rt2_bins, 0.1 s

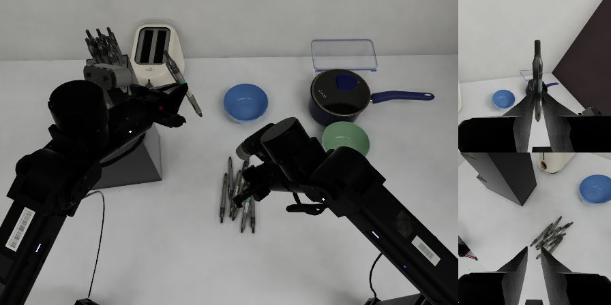R 267 -33 262, 34 48 -81, 63 -76 -18, 18. L 356 85 423, 72 -65 -23, -53 -73 43, 10. Camera 0 0 902, 44 1 -90, 0 -100 -1

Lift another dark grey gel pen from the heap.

0 127 128 119 125 135 119 203 132 135 133 134 124 125 255
